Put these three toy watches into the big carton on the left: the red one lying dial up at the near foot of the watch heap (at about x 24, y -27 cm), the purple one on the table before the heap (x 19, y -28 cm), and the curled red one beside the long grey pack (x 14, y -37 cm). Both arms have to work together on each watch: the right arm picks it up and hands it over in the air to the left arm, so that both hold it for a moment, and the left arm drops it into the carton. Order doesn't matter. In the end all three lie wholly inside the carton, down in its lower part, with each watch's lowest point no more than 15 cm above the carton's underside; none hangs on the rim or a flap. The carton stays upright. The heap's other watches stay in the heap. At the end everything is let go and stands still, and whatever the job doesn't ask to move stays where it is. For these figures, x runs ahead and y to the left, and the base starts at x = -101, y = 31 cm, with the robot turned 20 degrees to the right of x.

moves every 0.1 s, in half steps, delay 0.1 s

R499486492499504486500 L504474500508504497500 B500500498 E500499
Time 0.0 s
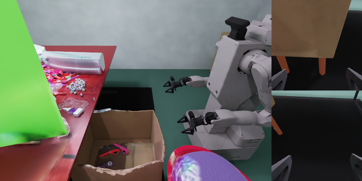C534 R571701555407537493492499600090e727693560 L578702431407536494493498600089e736693450 E500533

R497474484500506470500 L508442505519506493500
R488452475498508466500 L510420503521508493500
R480440472498508468500 L508416507521508493500e479508482
R482436473500508474500e366506717 L506420506521508493500
R484432469500504478500e340490795 L508416507521510493500e463518479
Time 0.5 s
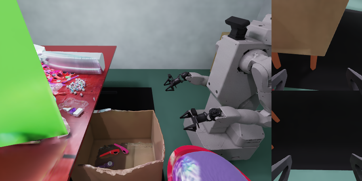C534 R570695551419558498499502600090e718696557 L581691432410543504497483598089e734693449 E500533

R492430471504502476500e323488812 L508412505521510493500e455530481
R494424471508502473500e330472764 L505416508521510493500e460510465
R493412455504498478500e340456711 L506418506518508495500e480480416
R498426466510500473500e368442663 L504444502510506497500e507452408
R500432470509496481500e391436616 L508444503510508495500e505444426
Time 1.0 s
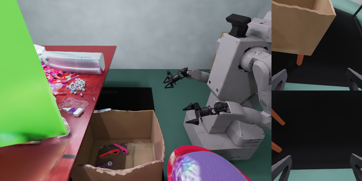C534 R567684546421561497501507600090e705693577 L582674433413546518501465594089e729690442 E500533

R502450478512498479500e427430573 L508462501504506494500
R491444481509498493500e454434525 L508452505511506493500
R488456493507502492500 L508468507508506495500
R491456481500500498500 L506450506514506495500e514420449
R495466486503502492500 L506464504508504495500e521412429
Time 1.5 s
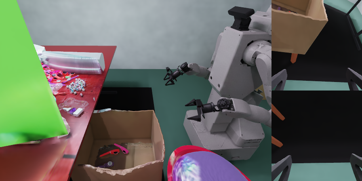C534 R566673541428569499501502600090e692680588 L583665433416547526503456590089e731676430 E500533

R493454481500500496500 L510454505511508493500
R493462487502502494500 L508468501504506494500
R491452481500500498500 L507454509515506493500e511418455
R493464487502502494500 L508466507510504495500e517410435
R491454481500500498500 L510454503510508495500
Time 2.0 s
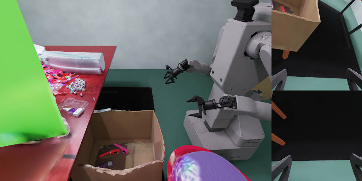C534 R565667537429571499501503600090e692670584 L585658434419548533505448585089e734662421 E500533

R493464487502502494500 L508470501504506494500
R491452481502502494500 L507456511513506493500e505414452
R490444475500500500500 L509446509517508491500e502408438
R493452479502500494500 L510456505511508493500
R491450481500500498500 L506454498508506495500
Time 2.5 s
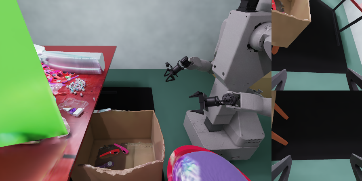C534 R564658532431572499502503600090e691659579 L586650434423548542506439579089e736644409 E500533

R493464489503502492500 L508470507510504495500e506406448
R491454481500502496500 L509456511515506493500e503398430
R493462485502502494500 L510472505506506494500e501394428
R491452479502502494500 L508462499509508493500
R490442475500500500500 L512452505515510491500
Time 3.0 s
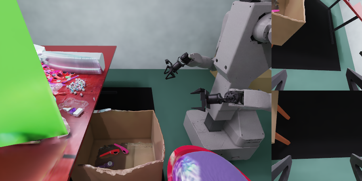C534 R562650529433574500503503600090e690646574 L588643434426547548506433574089e736624396 E500533

R493452481502500494500 L509458511515508493500e495412462
R492450477500500498500 L506454504512506495500e492404449
R493466489503502492500 L508472503506506494500
R491454483500500496500 L508458501511506493500
R493462485502500494500 L506470506508504495500e492420475
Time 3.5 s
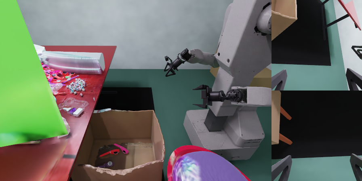C534 R561642525435576500504503600090e689635569 L589636434431545557505425566089e735607389 E500533

R493450479502500494500 L507456511515506493500e489414465
R490442475500500498500 L512450507515510491500
R493454479502500494500 L504454498510506495500
R490450477500500498500 L506456502512506495500e486420475
R495464488503502492500 L505470508510504495500e486420475
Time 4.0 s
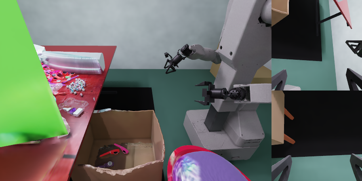C534 R559633520437577500504503600090e687624564 L591630436436542564504418557089e733593385 E500533

R491450481503502492500 L506456506513506493500
R490440473500500498500 L504446500515508493500
R491450479502500494500 L502454504512506495500
R489448479502500498500 L504456504512506495500e478420472
R495466490505500492500 L504468506508504495500e476418472
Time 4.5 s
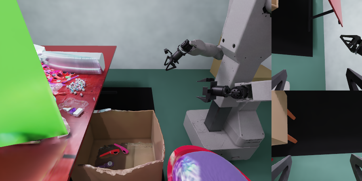C534 R558625516438579501505503600090e686612559 L593623437441537572502412547089e731579381 E500533

R493452481503500492500 L504456500510506495500
R490440473500500498500 L500442498514508495500
R491450479500502494500 L502454504514506495500
R492448475500500496500 L506458506513506493500e474422476
R495464486503500492500 L504468504508504495500e472422476
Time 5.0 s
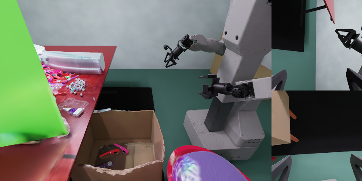C534 R556616511441581501506503600090e684599553 L594616438445531578499407537089e726565378 E500533

R491452481503500492500 L504454500510508495500
R490442475500500498500 L496440494514508495500
R491450479502500494500 L500452502512506495500
R492444477502500494500 L506456506513506493500e469424480
R490442475500500498500 L508450507517506491500e466418471
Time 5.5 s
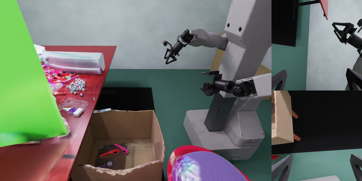C534 R555607507443582501507503600090e682587549 L596609438451525583496404527089e721552375 E500533

R493452479502500494500 L502454500512506495500
R495470488502500494500 L487466489
R498486498 L492482497
R500492500e500492500 L501488510e496488496
Re500504500 L501492508e499496492
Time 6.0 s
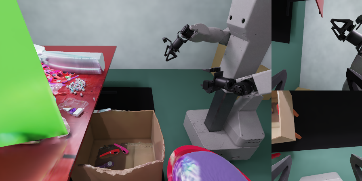C534 R554600504446584502507503600090e681576544 L596603438453521586494402521089e716542373 E500533

Re500508502 L502496504
Re500508502 L500494500
Re500508502 L498494498
Re500508500
Re500508500
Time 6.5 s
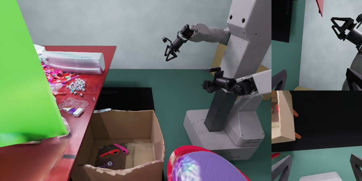C534 R554601504446584502507502600090e681575545 L596603439454521586494402520089e716541372 E500533

Re500508500
Re502508500
B505498501
B509496502
B514494502
B517492502
B518492503
B518491503
B518491503
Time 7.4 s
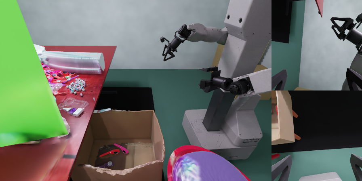C534 R549601505446584502507502600090e676575546 L592603440454521586494402520089e712541374 E500533

B518491503
B518491503
B518492503
B518492504
B519492504
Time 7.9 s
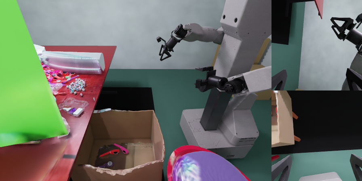C534 R543601506446584502506502600090e670575548 L586603441453521586493402520089e707541376 E500533

B519491503
B519491503
B518491503
B518491503
B518491503
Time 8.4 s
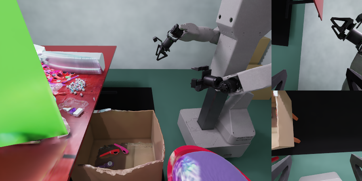C534 R537601507446584501505502600090e663575550 L581603443452521585493402520089e702541378 E500533

B518491503
B518492504
B518492504
B518492504
B518491503
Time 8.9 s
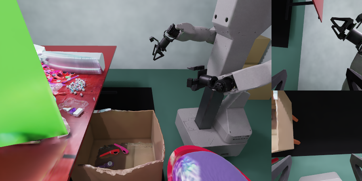C534 R531601508446584501504502600090e657575552 L576603444452521585493402520089e697541380 E500533

B518491503
B518491503
B519491503
B519491503
B519491503
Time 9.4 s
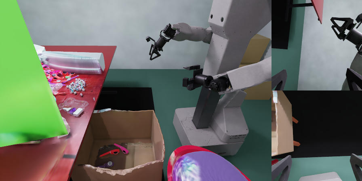C534 R525601509446584500504502600090e651575553 L571603445451521585493402520089e693541382 E500533

B518491503
B518491503
B518492504
B518492503
B518492503
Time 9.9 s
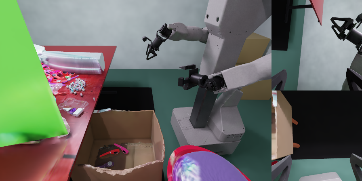C534 R519601509446584500503502600090e645575555 L565603446450521584493402520089e688541385 E500533

B518491503
B518491503
B518491503
B518491503
B518491504
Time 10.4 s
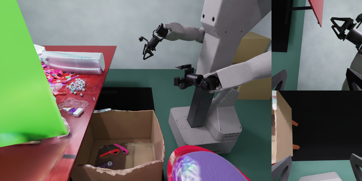C534 R513601510446584500502502600090e638575557 L559603447450521584493402520089e682541387 E500533

B518491504
B518491503
B518492503
B519492503
B519492503
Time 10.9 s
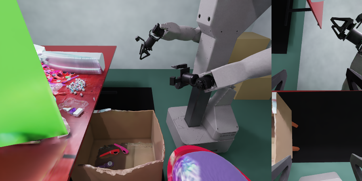C534 R507601511446584499501502600090e632575559 L554603448449521583493402520089e678541389 E500533

B519491503
B518491503
B518491504
B518491504
B518491503
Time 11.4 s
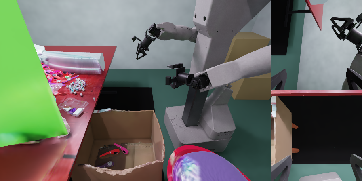C534 R501601511446584499500502600090e626575560 L548603449448521583492402520089e672541391 E500533

B518491503
B518491503
B518491503
B518492503
B518492504
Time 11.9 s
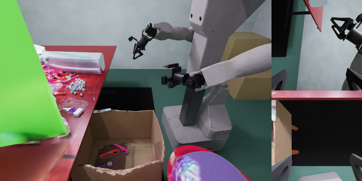C534 R495601512446584498500502600090e619575562 L543603450448521583492402520089e667541393 E500533

B518492504
B518491503
B518491503
B518491503
B519491503
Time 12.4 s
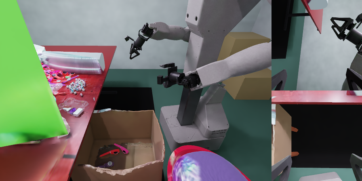C534 R489601512446584498499502600090e613575563 L537603451447521582492402520089e662541394 E500533

B518491503
B518491504
B518491504
B518491503
B518491503
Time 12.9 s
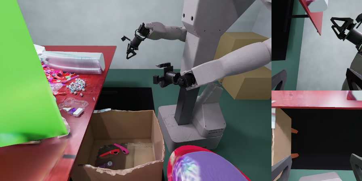C534 R483601513446584497498502600090e606575565 L532603452446521582492402520089e657541396 E500533

B519491503
B519492503
B519492503
B518492503
B518491504
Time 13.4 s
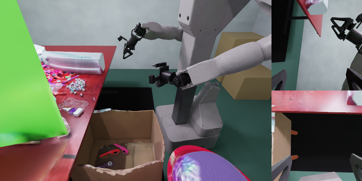C534 R477601513446584497497502600090e600575566 L526603452446521581492402520089e652541398 E500533

B518491504
B518491503
B518491503
B518491503
B518491503
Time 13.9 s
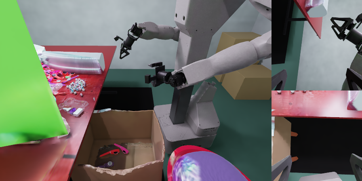C534 R471601514446584497496502600090e593575568 L520603453445521581492402519089e646541400 E500533

B518491503
B518491504
B518491504
B518491503
B518491503
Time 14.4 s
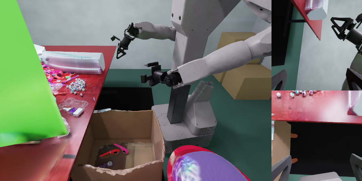C534 R465601514446584496496502600090e586575569 L515603454444521580491402519089e641541402 E500533

B518492503
B518492503
B518492504
B518491503
B518491503
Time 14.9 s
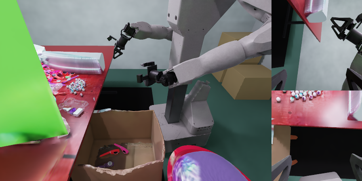C534 R459601514446584496495502600090e580575570 L509603455444521580491402519089e636541403 E500533

B518491504
B519491503
B519491503
B518491503
B518491504
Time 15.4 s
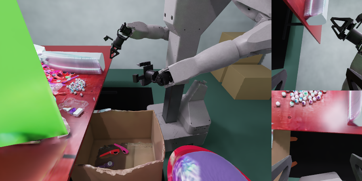C534 R452601515446584495494502600090e573575571 L503603455443521580491402519089e631541405 E500533

B518491504
B518491503
B518491503
B518491503
B518491503
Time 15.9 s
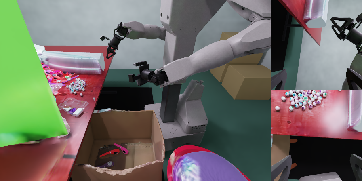C534 R447601515446584495493502600090e567575572 L498603456443521579491402519089e626541407 E500533

B518491503
B518492503
B518492503
B518492504
B518491504
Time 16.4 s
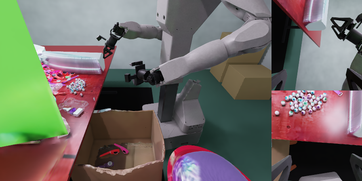C534 R440601515446584494492502600090e560575574 L492603457442521579491402519089e620541408 E500533

B518491503
B518491503
B518491503
B518491503
B518491504
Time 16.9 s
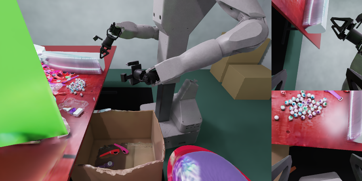C534 R434601515446584494492502600090e554575575 L487603457441521578491402519089e615541410 E500533

B518491504
B518491503
B518491503
B518491503
B518491503
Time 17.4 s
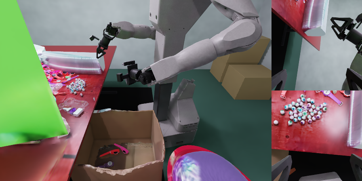C534 R428601515446584493491502600090e547575576 L481603458441521578491402519089e610541411 E500533

B518491503
B518491504
B518492504
B518492503
B518491503
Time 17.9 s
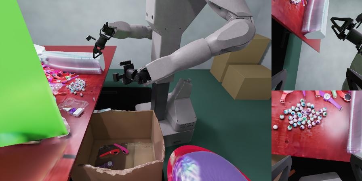C534 R423601515446584493490502599090e541575577 L476603458440521577490402519089e605541413 E500533

B518491503
B518491503
B519491503
B519491504
B518491504
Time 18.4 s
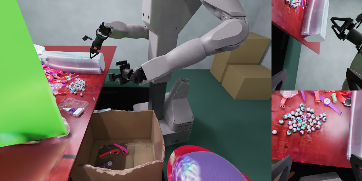C534 R417601515446584493489502599090e535575577 L470603458439521577490402519089e600541414 E500533

B518491503
B518491503
B518491503
B518491503
B518491503
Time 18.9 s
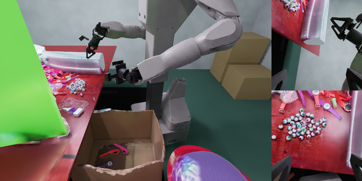C534 R410601515446584492488502599090e527575578 L464603459439521576490402519089e594541415 E500533

B518491503
B518492504
B518492504
B518492503
B518491503
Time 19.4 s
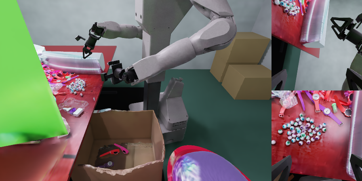C534 R404601515447584492488502599090e522575579 L459603459438521576490402519089e589541417 E500533

B518491503
B518491503
B518491504
B518491504
B518491504
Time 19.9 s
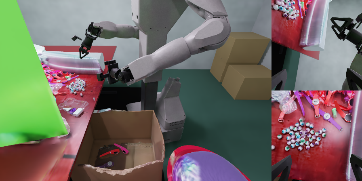C534 R398601514447584491487502599090e514575580 L453603459438521575490402519089e584541418 E500533

B518491503
B518491503
B518491503
B518491503
B518491503
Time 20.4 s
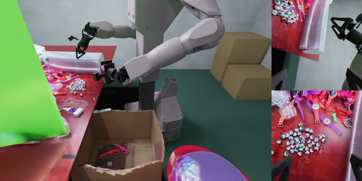C534 R392601514447584491486502599090e508575580 L448603459437521575490402518089e579541419 E500533

B518491503
B518491503
B518491503
B518491503
B518491504
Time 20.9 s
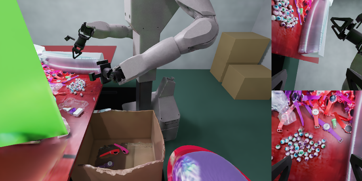C534 R386601514447584491485502599090e501575581 L442603460436521574489402518089e573541420 E500533

B518491504
B518491503
B518491503
B518491503
B518492503
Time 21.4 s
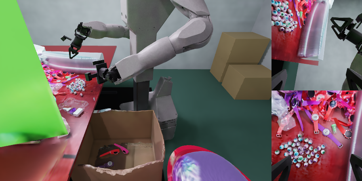C534 R379601514447584490485502599090e494575582 L436603460436521574489402518089e568541422 E500533

B518492504
B518491504
B518491503
B518491503
B518491503
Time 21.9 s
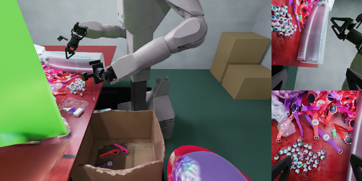C534 R373601513447584490484502599090e488575582 L430603460435521573489402518089e562541423 E500533

B518491503
B513493502
B509495501
B505497501
hold
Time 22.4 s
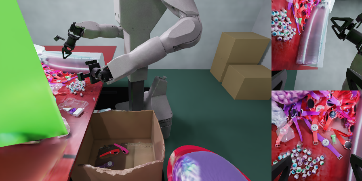C534 R369600513447584489483502599090e482575582 L426603460435521573489402518089e558541423 E500533

hold
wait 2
R485524493502498492494
R471548484502496486494
R457556482504496482488
R452550485506496483488
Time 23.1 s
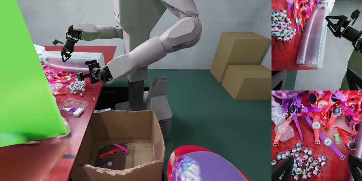C534 R366608511453587489482502598081e477575582 L426603460435521573489402518089e558541423 E500533

R453550483506496483488
R455548483505496485488e423488490 Le503500499
R459548485504498489488e432494489 L497496501e503504497
R462550488503498490488
R471550493502498492493 L501508503
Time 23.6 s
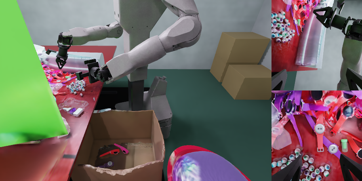C534 R357621507466593491478501598056e460571580 L425602459434520573490402518089e558540423 E500533

R481532494502500494500 L502504501
R487526496
R489524494e474500508
R489522496e473500512
R487518500498500499500
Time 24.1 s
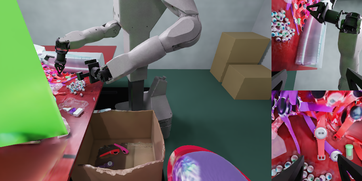C534 R354630505470595492477501597051e454569579 L426602460435520573489402518089e558540424 E500533

R483516507
R489514501
R492514498500500500500
R493514496
R492510498e480500508
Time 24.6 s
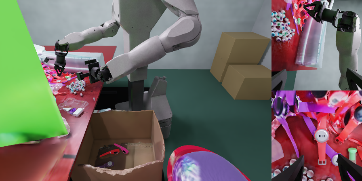C534 R353634505471595491477502597051e450569580 L426602460435520573489402518089e558540424 E500533

R492504499e482502509
R492500504
R492498506
R496500501
hold
